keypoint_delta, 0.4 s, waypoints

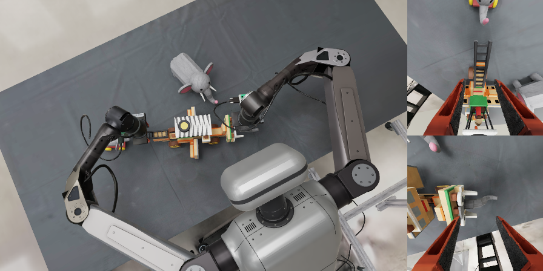R 148 1116 276, 0 100 1, 100 0 9, 62. L -208 1119 244, 18 98 4, -11 -2 99, 48. Camera 1281, 0 98 21, 100 0 0

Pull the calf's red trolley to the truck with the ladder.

R499496501494499502503500503 L508510500497503481494497490
